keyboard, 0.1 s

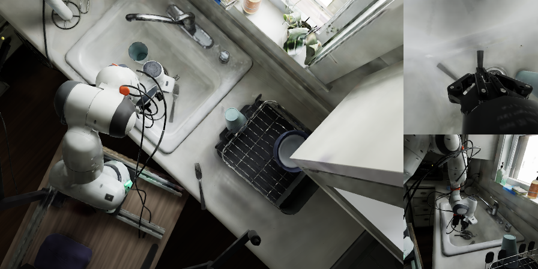R -225 1564 257, -13 99 -9, -54 1 84, 14. Camera 1629, 0 100 4, 100 0 0

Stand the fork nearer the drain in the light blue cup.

> a1 r27 w7 e3 j3 x14
